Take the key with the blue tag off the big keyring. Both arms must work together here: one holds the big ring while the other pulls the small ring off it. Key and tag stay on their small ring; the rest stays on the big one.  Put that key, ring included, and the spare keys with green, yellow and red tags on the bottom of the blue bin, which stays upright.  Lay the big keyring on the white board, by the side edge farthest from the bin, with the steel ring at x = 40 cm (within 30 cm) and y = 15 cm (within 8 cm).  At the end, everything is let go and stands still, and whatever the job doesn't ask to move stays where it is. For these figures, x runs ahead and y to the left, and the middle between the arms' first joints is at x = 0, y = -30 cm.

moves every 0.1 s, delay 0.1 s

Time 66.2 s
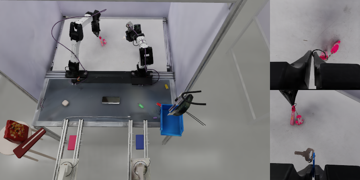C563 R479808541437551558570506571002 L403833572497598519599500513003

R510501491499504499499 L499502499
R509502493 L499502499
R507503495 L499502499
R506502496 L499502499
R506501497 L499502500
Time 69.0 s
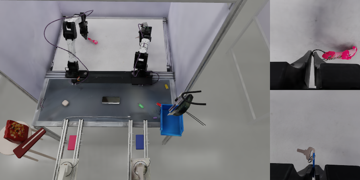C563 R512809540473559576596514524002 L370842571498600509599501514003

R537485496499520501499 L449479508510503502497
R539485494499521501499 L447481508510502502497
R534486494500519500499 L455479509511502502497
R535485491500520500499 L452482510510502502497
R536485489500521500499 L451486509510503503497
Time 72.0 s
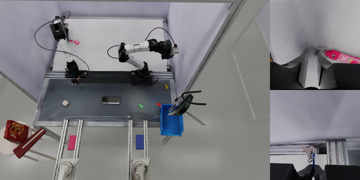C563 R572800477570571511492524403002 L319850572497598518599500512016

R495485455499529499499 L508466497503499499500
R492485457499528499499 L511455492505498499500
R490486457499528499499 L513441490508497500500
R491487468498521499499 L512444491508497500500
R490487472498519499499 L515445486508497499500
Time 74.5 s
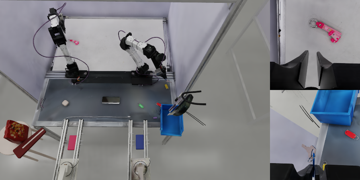C563 R560798425547559434413544477002 L325815565493591540598499520016

R498493482495510495499 L499502501
R499493483495509495499 L499502501
R499493486496508496499 L499502501
R499494488496506497499 L499502501
R498494490497505498499 L499502501
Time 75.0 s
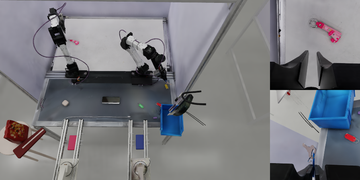C563 R560798421545556430414548483002 L325815565493591540598499520016

R498495491497504499499 L498501501
R498495492497504500499 L499501501
R499495493497503500499 L499501501
R499496494497502500499
R500497496 L499501501
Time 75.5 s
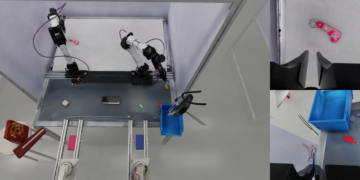C563 R559797420543554428414548485002 L325815565493591540598499520016

R500498498 L498501501
L499501501
hold
hold
hold
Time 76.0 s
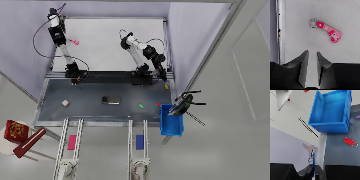C563 R559796419542553426414548485002 L325815565493592539598499520016

hold
R503502491499503498499
R506504482498506496499
R508507469497510493499
R508509459496514490499
R508506456495515489499
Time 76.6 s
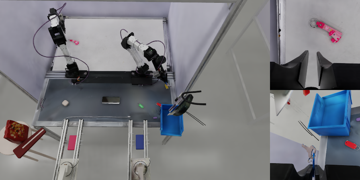C563 R560797416541551424414550487002 L325816565492592539598500520016

R508502453493515487499
R508496452491514485499
R506495451491515485499
R504497450491515485499
R503497450490514485499
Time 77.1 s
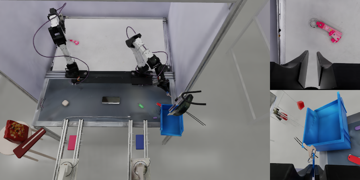C563 R563805397530545416419558502002 L325816565492592539598500520016

R501496451490514485499
R500496451490513486499
R501494451489513486499
R500494452489512488499
R504494453490510490499
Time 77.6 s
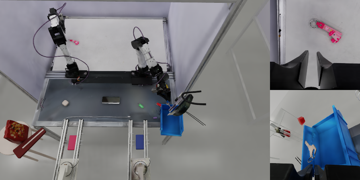C563 R563809379520536409427567511002 L325815565492592539598500520016

R507493452490509493499
R510488455490507494499
R512486453490506496499
R512488453490506498499
R510489459492505499499
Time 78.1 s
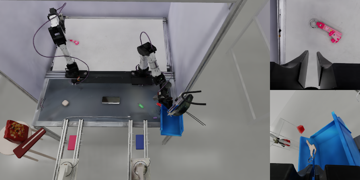C563 R566816364513532406430570514002 L325815565492592539598500520016

R509498462494505502499
R507504463495505504499
R505502469496504503499
R505510472498503505499
R504514474500502506499
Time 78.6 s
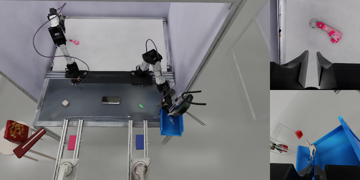C563 R571821352507530405428568516002 L325815565492592539598500520016

R505518473502501508499
R505525475504501510499
R503528481508500512499
R502529485510499514499
R500521490509499512499
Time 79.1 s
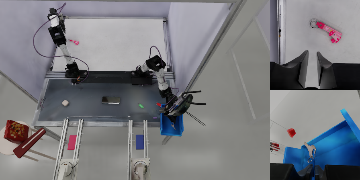C563 R574831344504535406422560519002 L325815565492592539598500520016

R498521493510498511499
R497521495510499511499
R498521494510498511499
R498517496509499509499
R497515497508499508499
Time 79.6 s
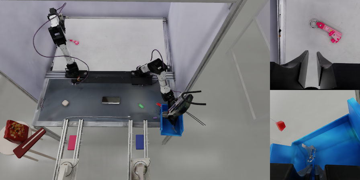C563 R575838342501543410417550523002 L325815565492592539598500520016

R497512497507499507499
R498511496506499506499
R498511497506499506499
R498511497507499506499
R498510497507499506499
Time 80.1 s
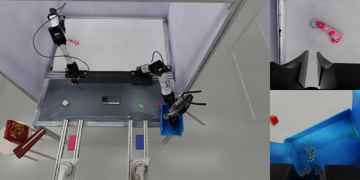C563 R575843341499550413413543525002 L325815565492592539598500520016

R498507497505499505499
R497505499504499504499
R496504499503499503499
R497502499502499502499
R498501498
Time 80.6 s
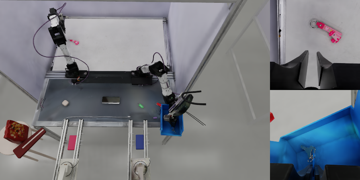C563 R575845341498553415412539526002 L325815565492592539598500520016

R498501498
R498501498
R499500498
hold
hold
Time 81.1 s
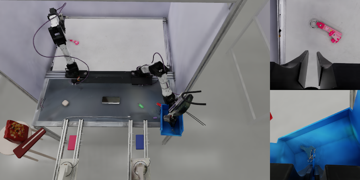C563 R574846341497554416411537527002 L325815565492592539598500520016

R502500501
hold
hold
hold
hold
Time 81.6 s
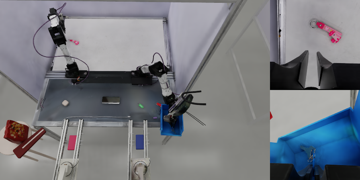C563 R574846341498554416411537526002 L325815565492592539598500520016

hold
R500499500500500500515
R500499500500500500515
R500499500500500500513
hold
hold
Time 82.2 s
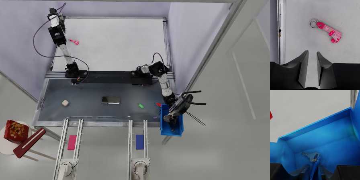C563 R574846341498554416411537526016 L325815565492592539598500520016

hold
R500493501498501498500
R499487502496501496500
R498475504492502493500
R496463506487503489500
R496448507483504485500
R498434504480504482500
R498428503479504481500
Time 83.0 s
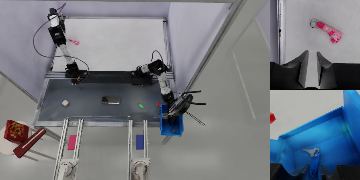C563 R572842344499550413413542525016 L325815565492592539598500520016

R497430505480504481500
R494435512483503482500
R492438517485502483500
R490442526488501484500
R489444533490499485500
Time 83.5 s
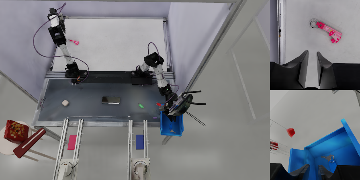C563 R571822347504533406422560518016 L325815565492592539598500520016

R488453539494497486500
R488462542496496488500
R490475537499496491500
R489488540502496493500
R488497543504495495500
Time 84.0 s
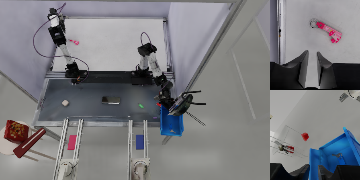C563 R566805360510524403431572510016 L325815565492592539598500520016

R487501545505495496500
R492503548505494497536
R498507549505493498536
R502515551506492500526
R510521552507490503500
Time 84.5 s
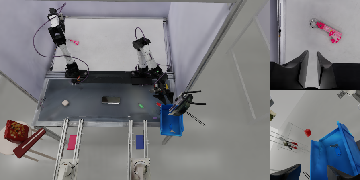C563 R561802375516526405433574509052 L325815565492592539598500520016

R515523550506489504500
R517525549506489506500
R510522534505493505500
R506521533504494506500
R504521534502494507500
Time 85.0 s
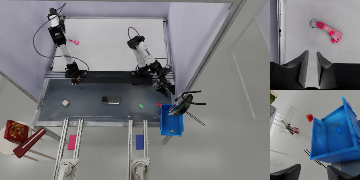C563 R568806392529531410430571502052 L325815565492592539598500520016

R506524543502492509500
R504519533501494507500
R500520531500495508500
R496523532500495510500
R497527541500492511500
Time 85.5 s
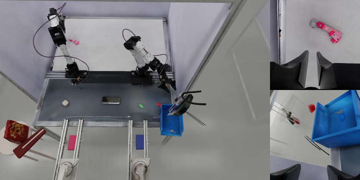C563 R572811405538534414426567494052 L325815565492592539598500520016

R498521532500493509500
R493523529499494510500
R490526530498494511500
R490530538497491513500
R490531543496488514500
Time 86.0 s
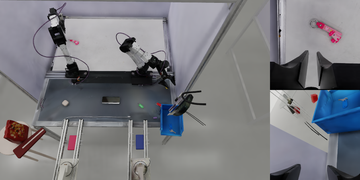C563 R574815417545537419423562485052 L325815565492592539598500520016

R486532538496489515500
R483532532495491515500
R483534522496494517500
R484535514497496519500
R485534507497498519500
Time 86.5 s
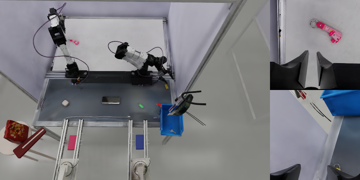C563 R573823434557540428421551466052 L325815565492592539598500520016

R487530504498500517500
R489526502498500515500
R490523500498501513500
R492518498498502511500
R493516498498502510500
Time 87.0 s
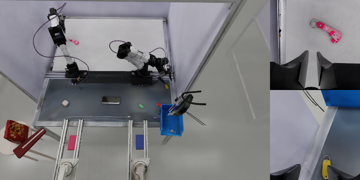C563 R571832436551550430414536464052 L325815565492592539598500520016

R495514498498502510500
R496510498498501509500
R498506498498501507500
R499500497497501504500
R499498497497501502500
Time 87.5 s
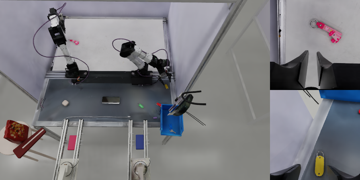C563 R570837436545556430411527464052 L325815565492592539598500520016

R499497498497502501500
R499497498497502501500
R499497497497502501500
R498497497498502500500
R498497497
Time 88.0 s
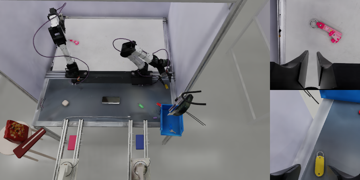C563 R570837436544556430410525464052 L325815565492592539598500520016

R498498498
R499498499
hold
hold
hold
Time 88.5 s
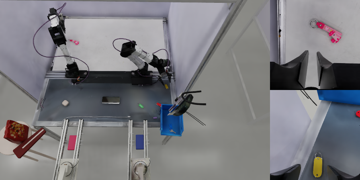C563 R569837435543555429410524465052 L325815565492592539598500520016

hold
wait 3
R501504501500499503500
R502508501501499506500
R503517500502497513500
R503525500503496519500
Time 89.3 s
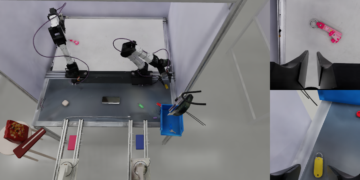C563 R570837435542556429409522464052 L325815565492592539598500520016

R503526500504496519500
R503524502505495516500
R501519502504496512500
R500517501504497510500
R499516501503498509500
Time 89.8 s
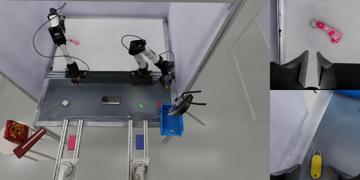C563 R571844435532565431408506462052 L325815565492592539598500520016

R499516501503498508500
R499512501503499506500
R499509501503499504500
R500505501503499502460
R499505501503499502460
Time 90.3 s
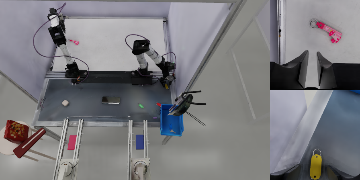C563 R571848435528568432408499462047 L325815565492592539598500520016

R497506501503499502460
R497506501503499502487
R497506501502499502494
R497506502502498502500
R497506502
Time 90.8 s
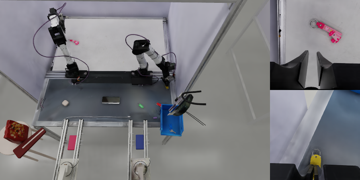C563 R572847435528569433408500462000 L325815565492592539598500520016

R497506502
R496501503501499499500
R494496503500500496500
R491486503499500490500
R489476503498500484500
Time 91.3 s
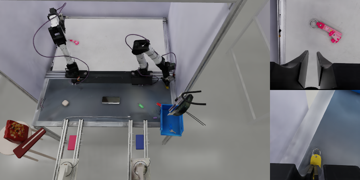C563 R571847435530569434408501460000 L325815565492592539598500520016

R490467501497501479500
R491464500496501477500
R491477499497502485500
R491491499498502494500
R493501498
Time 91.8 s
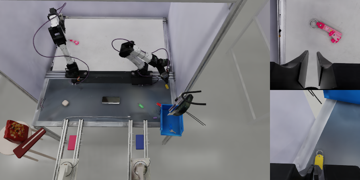C563 R570835436547557433412525459000 L325815565492592539598500520016

R494505498499502502500
R495503498
R496500498
R497500498
R498498498
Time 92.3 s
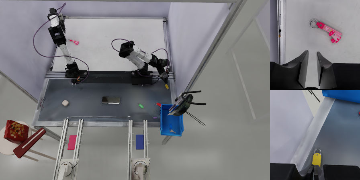C563 R569837437546558433412523459000 L325815565492592539598500520016

R499498497
R499498497
R499498498
hold
hold
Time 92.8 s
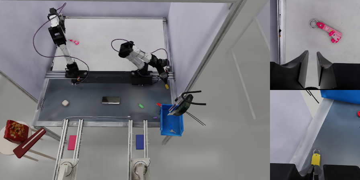C563 R568837436545557432411523460000 L325815565492592539598500520016

hold
hold
hold
R501500500500500500540
R501499500500500500540
R504503500501500502538
